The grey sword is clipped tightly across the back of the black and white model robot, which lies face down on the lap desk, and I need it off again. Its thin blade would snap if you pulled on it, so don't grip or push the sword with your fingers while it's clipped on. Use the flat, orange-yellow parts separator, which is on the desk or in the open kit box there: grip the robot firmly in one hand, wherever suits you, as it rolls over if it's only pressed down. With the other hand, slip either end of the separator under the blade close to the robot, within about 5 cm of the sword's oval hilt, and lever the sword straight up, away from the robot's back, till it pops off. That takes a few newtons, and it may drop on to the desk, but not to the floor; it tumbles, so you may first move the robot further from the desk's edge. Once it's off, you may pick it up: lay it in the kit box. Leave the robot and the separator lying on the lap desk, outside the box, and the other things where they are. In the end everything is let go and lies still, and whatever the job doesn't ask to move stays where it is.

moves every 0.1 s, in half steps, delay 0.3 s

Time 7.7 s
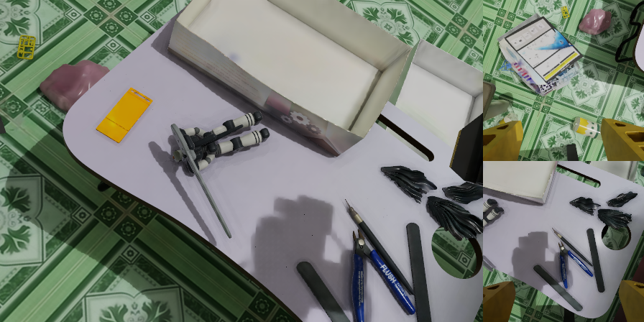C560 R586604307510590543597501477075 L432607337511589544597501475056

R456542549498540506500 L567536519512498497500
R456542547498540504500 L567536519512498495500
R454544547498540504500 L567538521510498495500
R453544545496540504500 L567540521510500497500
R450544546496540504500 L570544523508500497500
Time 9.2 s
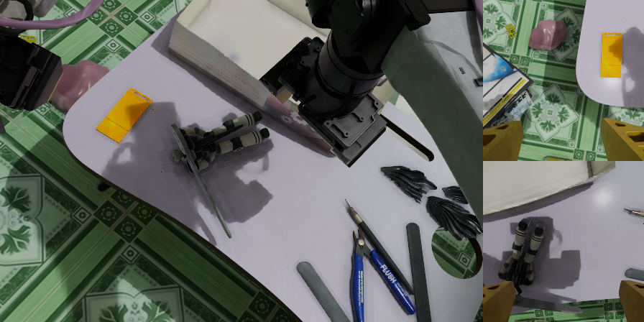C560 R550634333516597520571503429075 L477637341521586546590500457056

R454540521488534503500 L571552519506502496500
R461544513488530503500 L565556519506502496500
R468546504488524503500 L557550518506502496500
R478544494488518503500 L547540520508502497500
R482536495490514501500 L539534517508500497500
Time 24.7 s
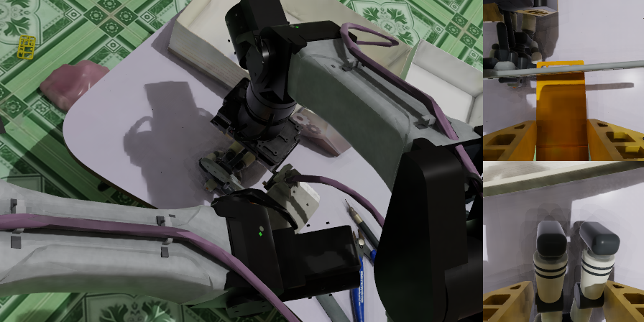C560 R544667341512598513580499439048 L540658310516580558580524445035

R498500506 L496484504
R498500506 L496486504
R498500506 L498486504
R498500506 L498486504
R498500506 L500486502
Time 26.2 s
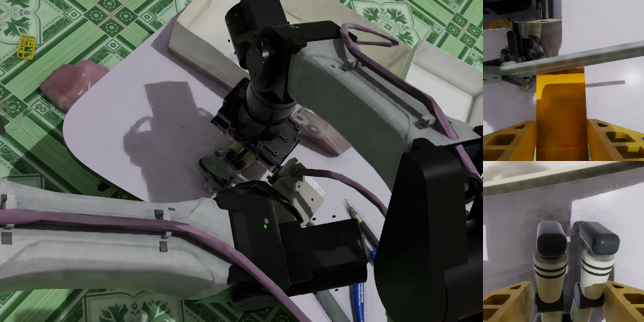C560 R544667341512598513580499439048 L540655310516580558579525444035

hold
hold
hold
hold
hold
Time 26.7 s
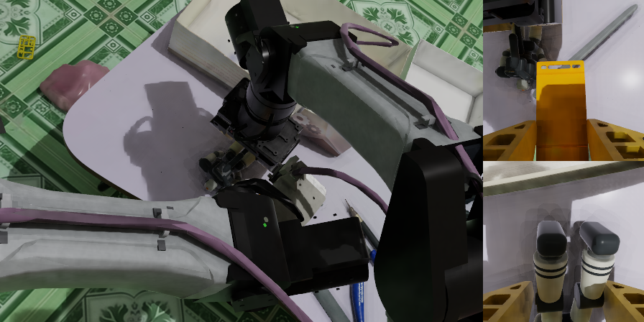C560 R544667341512598513580499439048 L540655310516580558579524444035

R500494502500500500522 L485494491
R500490502500500500523 L469486482498500498490
R500490502500500500518 L442478478496500496490
R500490502 L423474478495498492490
R496460498 L422486502493496485490
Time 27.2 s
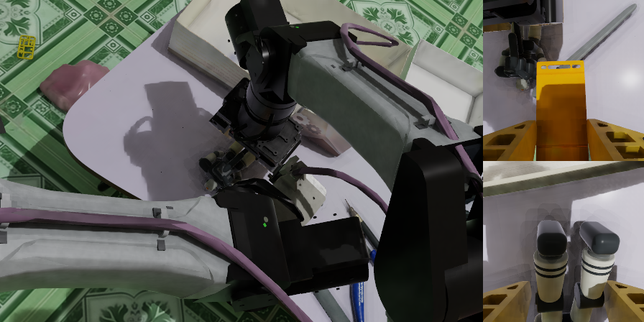C560 R544668341512598513580499439068 L539654310516580557579524444035

R493432491 L430502523491494481490
R492434493 L458516527493494485490
R494426494506488502500 L461524537493496487490
R493420489508476505500 L463526537493500487490
R490424493510476505500 L466524526495504492490
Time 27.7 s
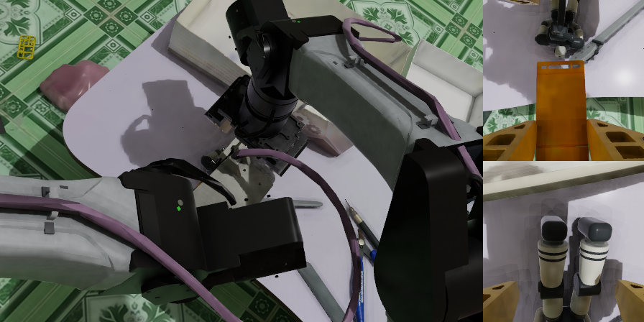C560 R543665341512599512579498439069 L522649311519582555582517446035

R491420491514468507500 L469518542495502488490
R493426487514462507500 L474520550495504486490
R493440485510468507500 L479522537497504490490
R497446488512464507500 L480528549497504492490
R499452488513458509500 L490528553499506492490
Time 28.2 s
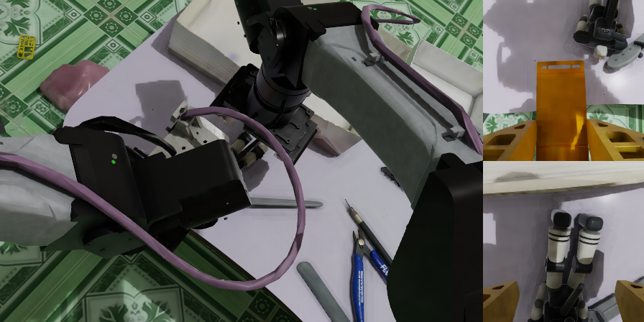C560 R544657339509598516587500450069 L514652319523582552584509447035

R499460490511464509500 L495526540498506494490
R500456494515462509500 L492534552498504496490
R502458498519460511500 L494542558496506496490
R500462496517466509500 L497546544496506498490
R502462496519462511500 L494558550494504500490
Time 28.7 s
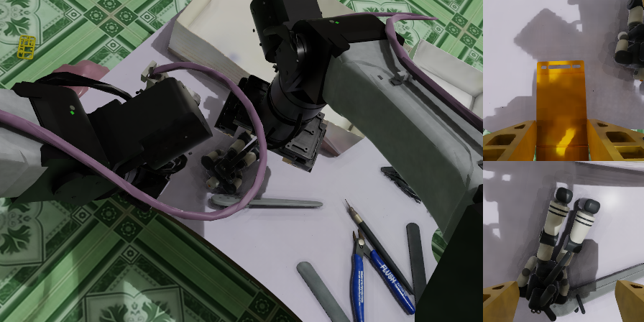C560 R544654335503598518595503468069 L510654330526582551586505449035

R502462496521458512500 L498562548494506500490
R500464496517466509500 L501556536494508500490
R500462496519462511500 L504558530498506500490
R500462496521458512500 L510558523500506498490
R500466494517464511500 L513552513500506498490
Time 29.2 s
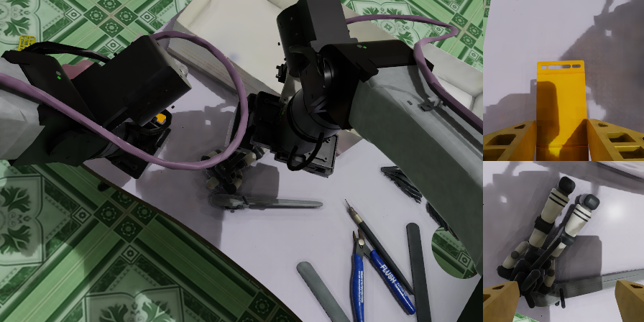C560 R548654330496597522599506490069 L506659341528583549586501449035

R502462494519460511500 L508558507
R498462494521456512500 L502560502
R503466486521452512500 L500558498
R501464488521454512500 L496558496496502504490
R498464494521458512500 L494552496496502504490
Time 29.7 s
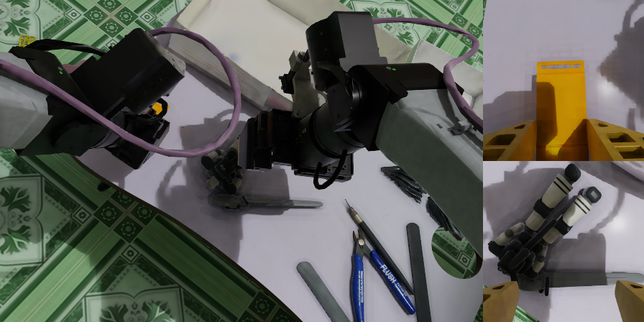C560 R551654327487596524599510511069 L508663344531581550585500448035

R492466501519468511500 L494546496496502504490
R492466499517470511500 L494546496496502506490
R492466497517472511500 L492546493496502506490
R496466494517470511500 L492546493496502506490
R496466494517470511500 L492546493496502506490
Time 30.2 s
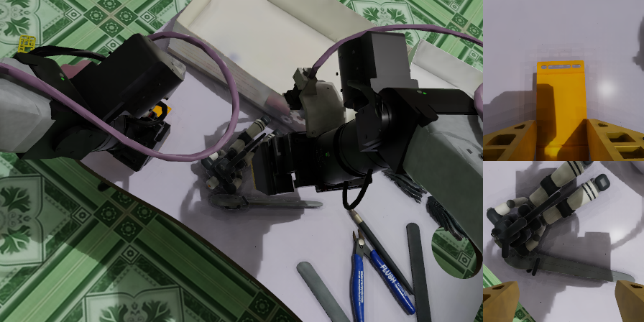C560 R553654324480595524595513530069 L509664344531581550585500447035

R492466499515476509500 L492540493496502506490
R488468503513484509500 L496524496
R486468503513490509500 L500506500
R488468503511492509500
R488468503512494507500
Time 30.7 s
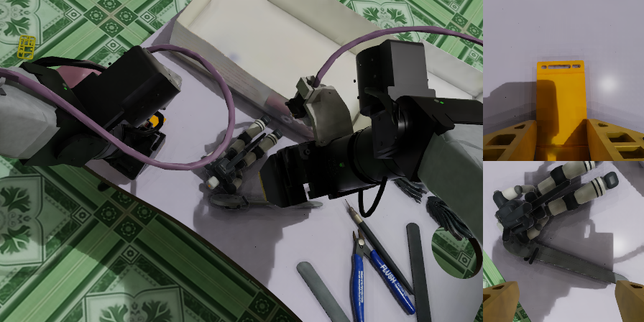C560 R555653322475594524590513540069 L508670343529583548585501447035

R491472507510496507500
R494482506506498504500
R498492506
R500496506
R500496506
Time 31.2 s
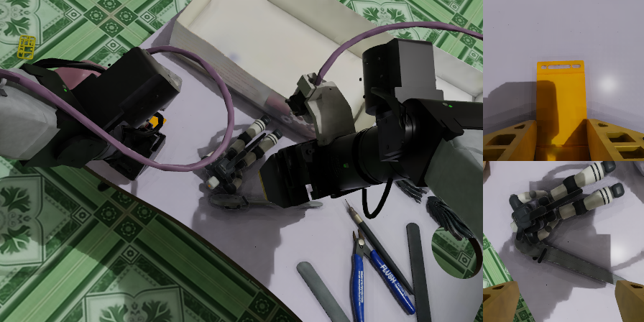C560 R553650322471592527589515544069 L508670343530582548584501446035

R502496506
R502496506
R502498504
hold
hold
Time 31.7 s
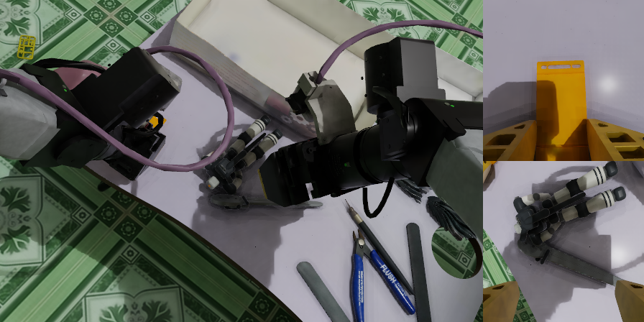C560 R553649323471591528588515544069 L508670343530582548584501446035

hold
R500506498504486500476 L500500500500500500523
R500512498506472502476 L500500500500500500523
R498516496508460505486 L500500500500500500517
R496522494508452505500
R493528489508448507500 L498482496
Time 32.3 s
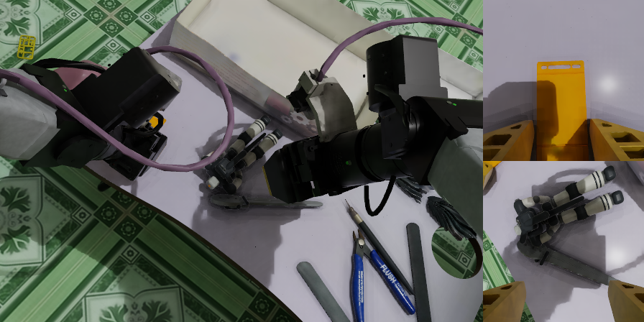C560 R553649323469591529587514548047 L508670343530582548584501446057

R491530489508446507500 L496466494
R491530487508446507500 L493438489
R489528487508444507500 L493408487
R489528485505444508500 L485384487
R489524485505444508500 L481368489505500492500
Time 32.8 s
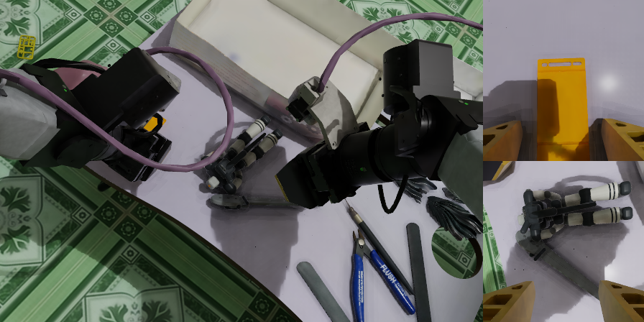C560 R555652324459588525568511573046 L506669342528584546584502446057

R489518483502460506500 L485396491504500494500
R490518479502460506500 L467412487
R490520477501456508500 L451424484
R492520479497466508500 L457438487
R492524477497462508500 L449434482
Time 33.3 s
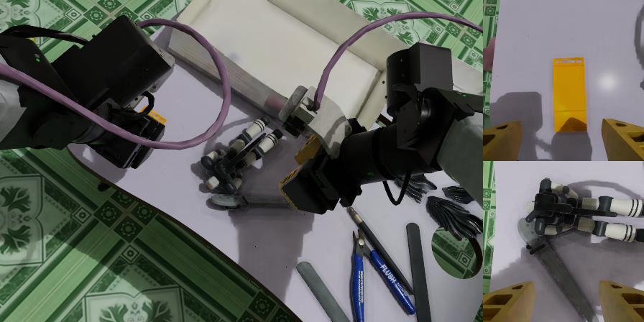C560 R555654324451585519545506589046 L502654340529583547585501447057

R490522475497458508500 L444438478
R490518477497466508500 L452452476
R490520475495464508500 L446444478
R490522471495460508500 L442440476
R490520473493468508500 L452454476
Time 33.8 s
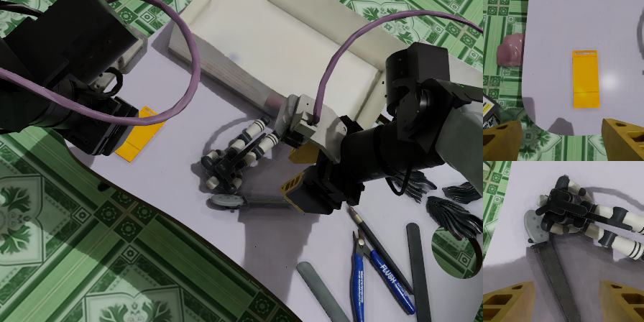C560 R555656326447584513526502596046 L493646338528583548585501448057

R492526471493466508500 L448448476
R490528467493464508500 L452452474
R490524471493468508500 L458462477
R490536471491476507500 L463462479
R488542471489482507500 L473468482
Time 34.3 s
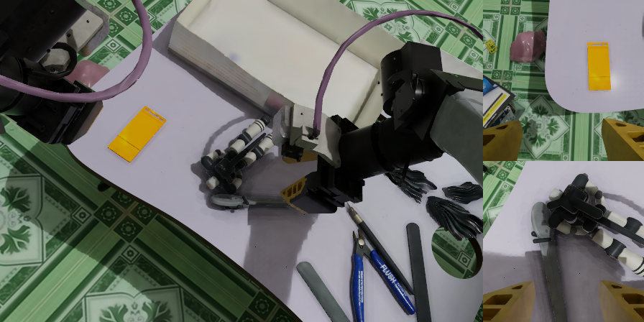C560 R555658326444583506506497600046 L484639336529583548585501448057

R488546473487486507500 L473472482
R488546475487488507500 L477472484
R488542475489490507500 L481472485
R488532473490494505500 L487476487
R488532473488494505500 L491480487
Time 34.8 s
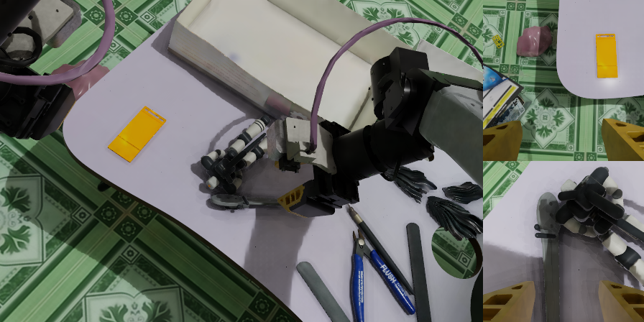C560 R554664325443582501495496600046 L478635335528583548585501448057

R488534471486496505500 L495482490
R488538471486494505500 L495480492
R488538471486494505500 L495480492
R488534469486496505500 L495480492
R488530467486496505500 L496482494
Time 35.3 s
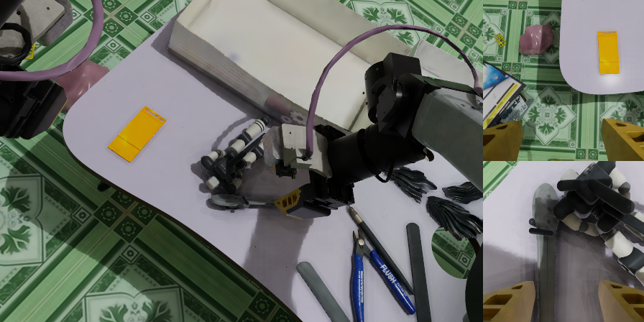C560 R554667326443582501492494599046 L477635334528584547585502447057

R489524465484498505500 L498490496
R488522467484498505500
R488522467484498505500
R488522467484498505500
R490520469486498505500
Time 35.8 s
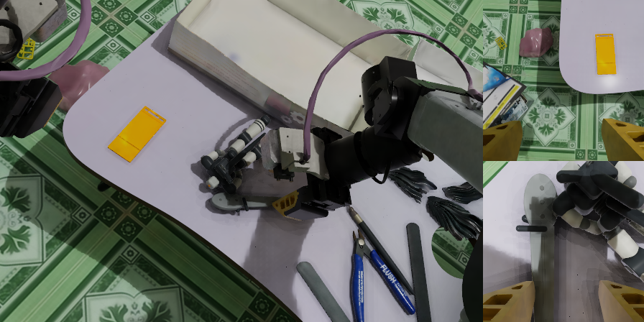C560 R554668326442582500491493599046 L476632333529583548585501447057

R492510477490498503500
R493500485494498502500
R495498492
R496498494
hold
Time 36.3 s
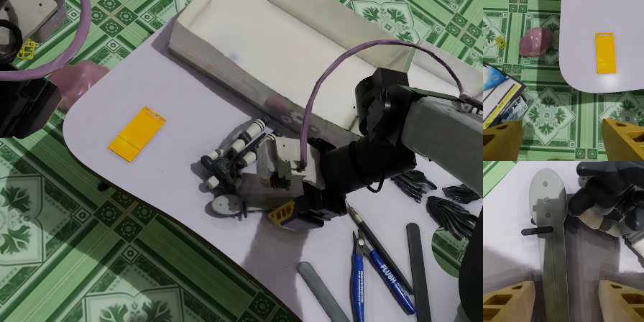C560 R553671323441580496490498600046 L476632333529583548585501447057

hold
hold
hold
hold
R502500496500492500460
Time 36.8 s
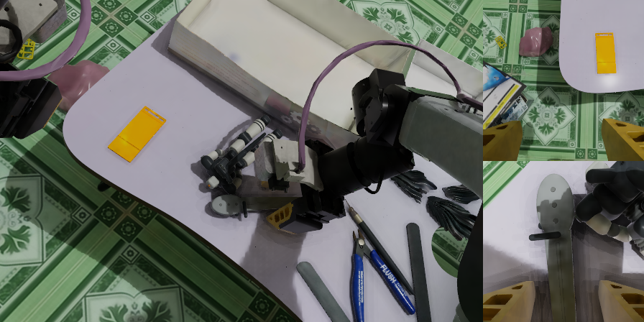C560 R553671322441580494490500599046 L476632333529583548585501447057

R503500490500484500460
R503500490500484500480
R504500498502490500490
R504500500502494498490
R504500502502496498490
R504500504
